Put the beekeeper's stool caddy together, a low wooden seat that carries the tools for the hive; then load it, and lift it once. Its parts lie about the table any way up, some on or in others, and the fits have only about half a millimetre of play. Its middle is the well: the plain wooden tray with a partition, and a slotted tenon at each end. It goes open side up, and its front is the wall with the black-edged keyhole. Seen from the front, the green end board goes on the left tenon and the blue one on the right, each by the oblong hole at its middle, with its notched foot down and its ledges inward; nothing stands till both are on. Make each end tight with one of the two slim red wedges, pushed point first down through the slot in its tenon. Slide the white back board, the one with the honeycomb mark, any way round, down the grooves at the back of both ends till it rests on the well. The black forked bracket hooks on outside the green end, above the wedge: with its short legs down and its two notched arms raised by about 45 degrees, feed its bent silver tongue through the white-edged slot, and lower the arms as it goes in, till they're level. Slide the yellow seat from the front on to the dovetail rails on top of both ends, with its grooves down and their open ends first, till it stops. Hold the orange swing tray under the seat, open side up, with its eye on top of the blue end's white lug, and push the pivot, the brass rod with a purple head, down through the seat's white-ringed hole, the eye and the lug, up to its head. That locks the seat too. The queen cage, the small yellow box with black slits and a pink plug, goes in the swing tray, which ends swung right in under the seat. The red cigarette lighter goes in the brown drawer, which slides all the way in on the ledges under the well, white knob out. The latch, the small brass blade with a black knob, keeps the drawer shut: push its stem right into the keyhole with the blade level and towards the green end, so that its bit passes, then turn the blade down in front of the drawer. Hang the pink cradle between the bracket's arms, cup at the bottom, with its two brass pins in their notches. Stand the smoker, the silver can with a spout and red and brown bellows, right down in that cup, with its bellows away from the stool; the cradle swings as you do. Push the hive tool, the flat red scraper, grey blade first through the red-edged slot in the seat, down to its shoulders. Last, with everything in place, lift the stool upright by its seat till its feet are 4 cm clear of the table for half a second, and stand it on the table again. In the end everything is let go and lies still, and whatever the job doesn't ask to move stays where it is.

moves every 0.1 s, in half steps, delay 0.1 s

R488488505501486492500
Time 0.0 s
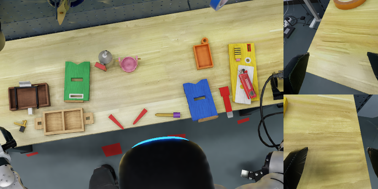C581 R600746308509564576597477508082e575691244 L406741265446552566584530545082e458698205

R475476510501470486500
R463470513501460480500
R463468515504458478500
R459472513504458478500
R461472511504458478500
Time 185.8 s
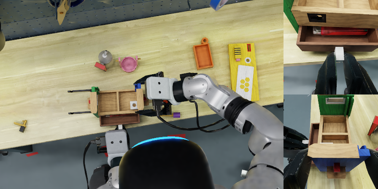C581 R498730286414551494493500600066e564687260 L492751269498560580600493507010e458700213

R538548495489510479490 L495520480488504503491
R538548495489510479490 L497516486490504503491
R538548495489510481490 L497512492490502503491
R538548495489510481490 L496508498494502502491
R538548495489510481490 L496504502
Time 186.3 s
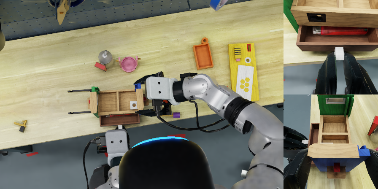C581 R498730286414551494493500600066e564687260 L492751269498561579600494507010e457700214

R538548495489510479490 L497502508498502500491
R538548495489510479490 L497498514
R538548495489510479490 L497498510
R538548495489510479490 L497498516500500500491
R538548495489510479490 L497498518
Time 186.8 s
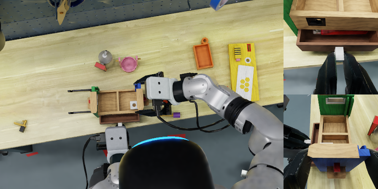C581 R498730286414551494493500600066e564687260 L491750270499562578600494506010e457700215

R538548495489510479490 L496498522
R538548495489508481490 L498498526
R538548495489508481490 L498498526
R538548495489508481490 L496498524502500500491
R538548495489510479490 L497498518
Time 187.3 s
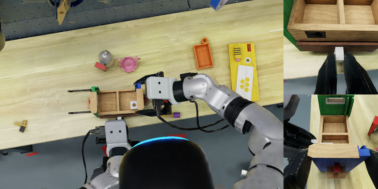C581 R498730286414551494493500600066e564687260 L491750274499562578600495505010e457700217

R538548495489510479490 L497498518
R538548495489510479490 L497496520
R538548495489510479490 L496496524
R539548493489508479490 L500500500500500500491
R539548491489508479490 L500500500
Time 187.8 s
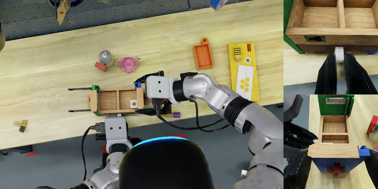C581 R498730287414551495494500600066e564687260 L491750276499562578600495505010e457700218

R539548489489506479490
R539548489489506481490
R539548489489506481490 L498500504
R539548489489506481490 L498502506500500502491
R539548489489508479490 L498502506
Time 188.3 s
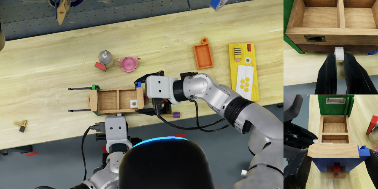C581 R498730287414551495494500600066e564687260 L491750276499562578600495505010e457700219

R539548489489508479490 L498502506
R539548489489506479490 L498502506500500502520
R539548489489506481490 L498502506500500500520
R539548489489506481490 L498500504500500500515
R537548489489506481490 L496500502
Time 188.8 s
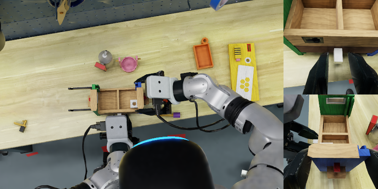C581 R498730287414551495495500600066e564687260 L491750277499562579600495505027e457700219

R537548489489506479490 L496500502
R537548491489506479490
R537548489489506479490
R539548489489506481490
R539548489489506481490
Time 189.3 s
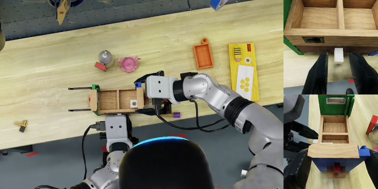C581 R498730287414551495494500600066e564687260 L491751277499562578600495505028e457700219

R537548489489506481490
R537548489489506479490
R537548489489506479490
R537548489489506479490
R539548489489506481490
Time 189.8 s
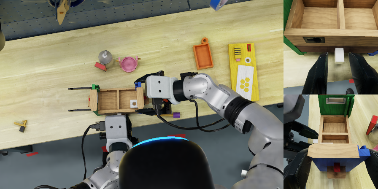C581 R498730287414551495494500600066e564687260 L491751277499562578600495505028e457700219

R537548489489506481490
R537548489489506481490 L495484486
R537548489489506479490 L490470469498500502500
R537548489489508479490 L466462467496506502500
R537548489489508479490 L452468470490512501500
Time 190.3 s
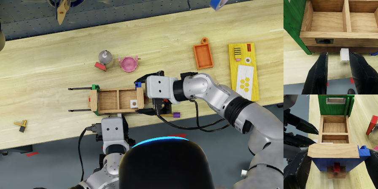C581 R498730287414551495494500600066e564687260 L488747275499562579600496505028e453697218

R539548489489506481490 L433474477490510501500
R539548491489506481490 L435480479488512499507
R539548491489506481490 L437484483488512497507
R539548491489508479490 L429486485488512499505
R539548491489508479490 L451492488492508497500
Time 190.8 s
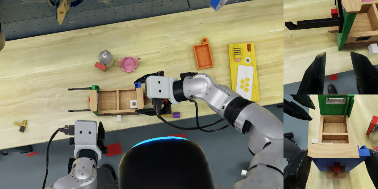C581 R498730287414551495494500600066e564687260 L473741271504567574600500495035e440684216

R539548491489508479490 L447496488492508497505
R539548491489506479490 L439498488490510497505
R539548491489506479490 L413500486488510503500
R539548491489506479490 L437502489492506501500e490464493
R539548491489506481490 L435506489492506501500e495474492
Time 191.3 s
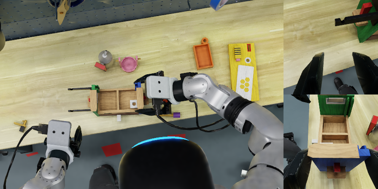C581 R498730287414551495494500600066e564687260 L459739269510572569599499486040e435672216

R539548491489508481490 L427508489492508501500
R539548491489508479490 L407510489492510505500
R539548491489508479490 L426508491494506504500
R539548491489508479490 L425512489492506505500
R539548491489506481490 L421516486490508505500
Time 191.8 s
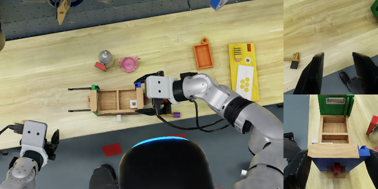C581 R498730287414551495494500600066e564687260 L446741267516575565598497479040e434668215

R539548491489506481490 L411520486489508507500
R539548491489506481490 L423516488492506505500
R539548491489508479490 L435516487494504506500
R539548491489508479490 L443516486494504506500
R539548491489508479490 L449516486494502506500
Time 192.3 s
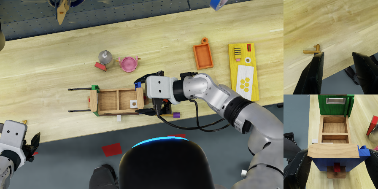C581 R498730287414551495494500600066e564687260 L434744266520578560596497472040e434670217

R539548491489508479490 L455514487494502506500
R539548491489508479490 L461512487494502506500
R539548491489508479490 L465510487496500504500
R539548491489506481490 L467510488496500504500
R539548491489506481490 L467510488496500504500
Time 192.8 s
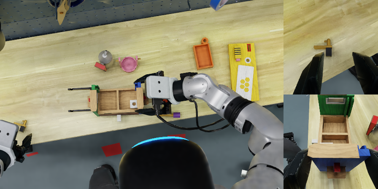C581 R498730287414551495494500600066e564687260 L428746265521579558595497469040e435674218

R539548491489506481490 L467508488496500506500
R539548491489508479490 L471506486496498506500
R539548491489508479490 L477504486496498504500
R539548491489508479490 L483502489
R539548491489508479490 L483502491
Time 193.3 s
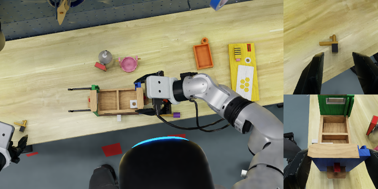C581 R498730287414551495494500600066e564687260 L426747265522579557595497468040e436677219

R539548491489508479490 L485500491498496504500
R539548491489508479490 L485500491498496504500
R539548491489506481490 L488500493
R539548491489506481490 L488500495
R539548491489506481490 L490500497
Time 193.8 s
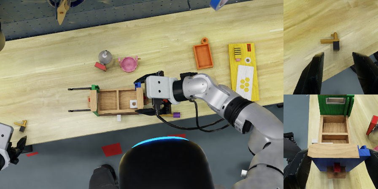C581 R498730287414551495494500600066e564687260 L425747264521580556595498469040e436677219

R539548491489508479490
R539548491489508479490
R539548491489508479490
R539548491489508479490
R539548491489508479490
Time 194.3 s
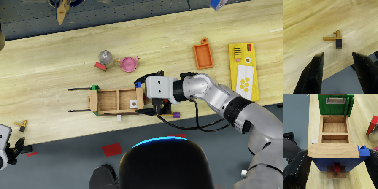C581 R498730287414551495494500600066e564687260 L424747263520580556595498469040e436677219

R539548491489508479490 L504504504498500500492
R539548491489508481490 L506508506498500500492
R539548491489506481490 L508514507496500498495
R539548491489506481490 L508518505
R539548491489508479490 L506518502
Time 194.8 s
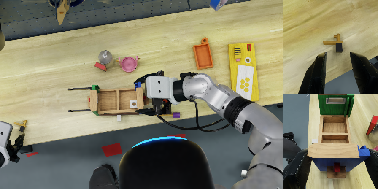C581 R498730287414551495494500600066e564687260 L424749266520580556595497470033e437678220

R539548491489508479490 L508518503496500500500
R539548491489508479490 L506514500
R539548491489508481490 L506514502
R539548491489508481490 L506516504
R539548491489506481490 L508518507
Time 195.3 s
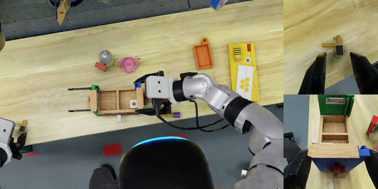C581 R498730287414551495494500600066e564687260 L425751267520581556596497471033e438680222

R539548491489508479490 L506518504
R539548491489508479490 L504516502
R539548491489508479490 L504510500
R539548491489506481490 L504506498
R539548491489506481490 L504502498498502500468
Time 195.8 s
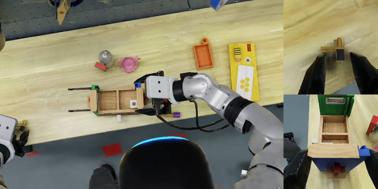C581 R498730287414551495494500600066e564687260 L426753268520581555596496471033e439683224

R539548491489508481490 L504502498498502500468
R539548491489508479490 L504502498498502500481
R539548491489508479490 L502502498498502500491
R539548491489508479490 L502502498500502500491
R539548491489508479490 L502502498500500500491
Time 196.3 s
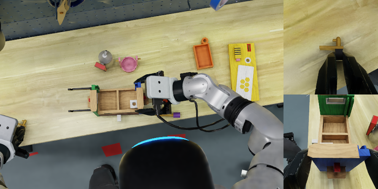C581 R498730287414551495494500600066e564687260 L426753268520581555596496471010e439683224

R539548491489508479490
R539548491489506481490
R539548491489506481490
R539548491489506481490
R539548491489508479490
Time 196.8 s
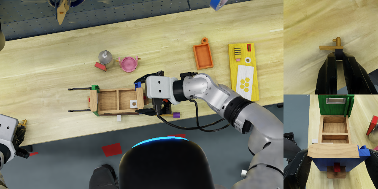C581 R498730287414551495494500600066e564687260 L426753268520581555595497470010e439683224

R539548491489508479490
R539548491489508479490
R539548491489508479490
R539548489489508479490
R539548491489508479490 L504478500
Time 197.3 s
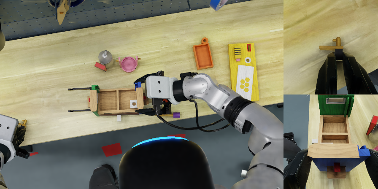C581 R498730287414551495494500600066e564687260 L426753268520581555595497471010e439682223

R539548491489506481490 L506456502502498500491
R539548491489506481490 L539454509506494498491
R539548491489506481490 L571464521514488497491
R539548491489508479490 L581476520514488497491
R539548491489508479490 L583478520514486497492
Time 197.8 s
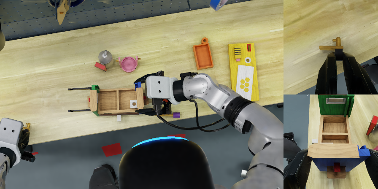C581 R498730287414551495494500600066e564687260 L432749265516582555597498475010e435674218

R539548491489508479490 L581478520514486499492
R539548491489508481490 L587480516512486497492
R539548491489508481490 L561484514510490499492
R539548491489508481490 L561486510510490499492
R539548491489508479490 L572488507510488499492
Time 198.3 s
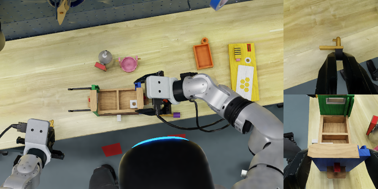C581 R498730287414551495494500600066e564687260 L448746267509578562599499486010e435673216

R539548491489508479490 L590486506510488497492
R539548491489506479490 L566486507508492497492
R539548491489506481490 L566486505508492499492
R539548491489506481490 L572484507510490499492
R539548491489508481490 L592484505512490497492e531556484
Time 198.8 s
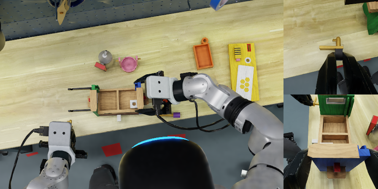C581 R498730287414551495494500600066e564687260 L461745267504576565600499495010e437678214

R539548491489508479490 L566484509510494499492e525542488
R539548491489508479490 L555482510510494501492
R539548491489508479490 L547482511510494501492
R539548491489508479490 L560482508510494497492
R539548491489508481490 L550484508508496499492
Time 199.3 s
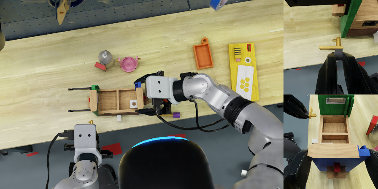C581 R498730287414551495494500600066e564687260 L474744267499573568600499502010e443687212

R539548491489506481490 L543484509508496499492
R539548491489506481490 L529486508508498499492
R539548491489508479490 L525486512508500497492
R539548491489508479490 L523486516506500496492
R539548491489508479490 L527486518506500496492
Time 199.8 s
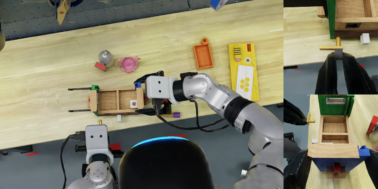C581 R498730287414551495494500600066e564687260 L480744268496572570600500506010e447692212

R539548491489508481490 L527488518506498496492
R539548491489508481490 L525490516506498496492
R539548491489506479490 L523490516506500496492
R539548491489508479490 L517488513
R539548491489508479490 L513488511
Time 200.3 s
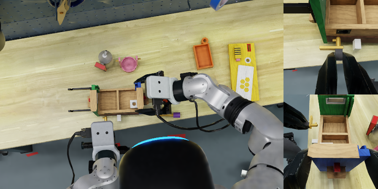C581 R498730287414551495494500600066e564687260 L483743269495571570600500507010e449694214

R539548491489508481490 L511488509
R539548491489506481490 L511488509504500496492
R539548491489506481490 L511488509
R539548491489508479490 L513488509504500496492
R539548491489508479490 L512490507
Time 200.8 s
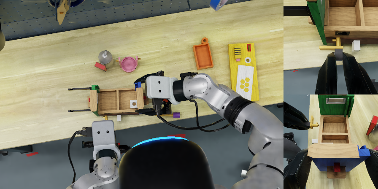C581 R498730287414551495494500600066e564687260 L483743270495571571600500507010e449694214

R539548491489508479490 L508494503
R539548491489506481490 L504496502
R539548491489506481490
R539548491489508479490
R539548491489508479490
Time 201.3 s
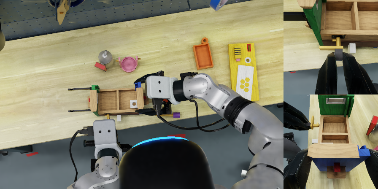C581 R498730287414551495494500600066e564687260 L484742271496570571600499507010e450695214

R539548491489508479490
R539548491489508479490
R539548491489506479490
R539548491489506481490 L500506498
R539548489489506481490 L502512496500502498492
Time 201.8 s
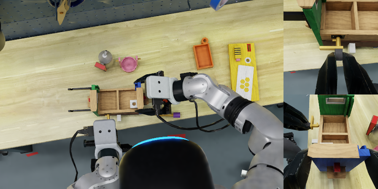C581 R498730287414551495494500600066e564687260 L485742271496570571600499507010e450695214

R539548491489508479490 L502518494
R539548491489508479490 L501518492
R539548491489508479490 L500520494
R539548491489508481490 L500520496
R539548491489508481490 L500522496
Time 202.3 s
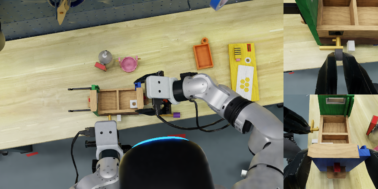C581 R498730287414551495494500600066e564687260 L485745270497569572600498506010e451695214

R539548491489508481490 L500522498
R539548491489508479490 L498516498
R539548491489508479490 L498508502
R539548491489508479490 L497502508
R539548491489506481490 L497502510
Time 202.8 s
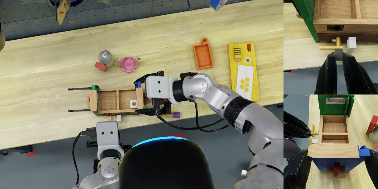C581 R498730287414551495494500600066e564687260 L486747270497569572600498506010e452696214

R539548491489506481490 L497504510
R539548491489506481490 L495504508
R539548491489508479490 L496502506
R539548491489508479490 L500500500500500500492
R539548491489508479490
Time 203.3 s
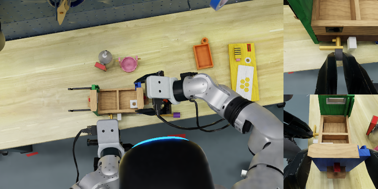C581 R498730287414551495494500600066e564687260 L486748271498570571600498505010e452697215

R539548491489506479490
R539548491489506479490
R539548489489506479490 L496498496
R539548489489508479490 L495494490498500502492
R539548491489508481490 L493484489
R539548491489506481490 L493478491
R539548491489506481490 L494478496
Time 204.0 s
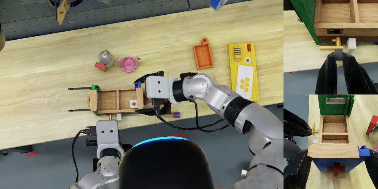C581 R498730287414551495494500600066e564687260 L485745271497570571600499505010e451696215

R539548491489508479490 L494480500
R539548491489508479490 L494490498
R539548491489508479490 L494496500
R539548491489506481490 L496500500
R539548491489506481490 L496502498
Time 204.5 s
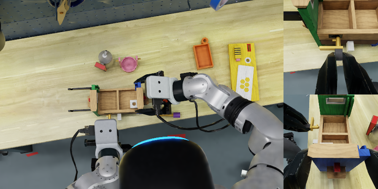C581 R498730287414551495494500600066e564687260 L485742270498570571600499505010e449695215

R539548491489506479490 L496502500
R539548491489508479490 L496500500
R539548491489508479490 L496502500
R539548491489508479490
R539548491489508479490
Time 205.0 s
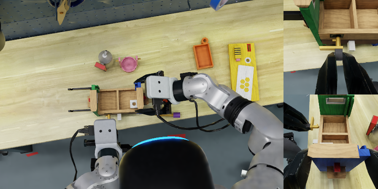C581 R498730287414551495494500600066e564687260 L485742270497571571600499505010e449694215

R539548491489508481490
R539548491489508481490 L498500502498500498492
R539548489489506481490 L498500506496502498492
R539548491489508479490 L499500510
R539548491489508479490 L501500510
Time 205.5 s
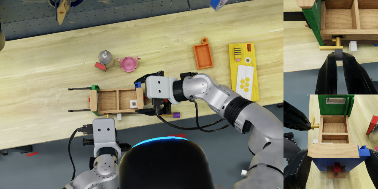C581 R498730287414551495494500600066e564687260 L484743271498572569600499505010e449694215

R539548491489508479490 L501498514
R539548489489506481490 L501498516
R539548491489506481490 L501496520
R539548491489506481490 L500492524
R539548489489506479490 L500500500500500500492
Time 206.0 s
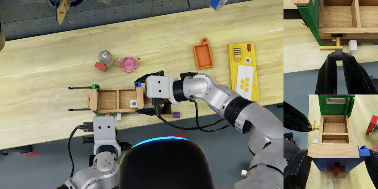C581 R498730287414551495495500600066e564687260 L484744271498574567600499504010e449694217

R539548487489506479490 L500500500
R537548487489506479490
R537548487489506479490
R539548487489504481490
R539548487489504481490 L502496498
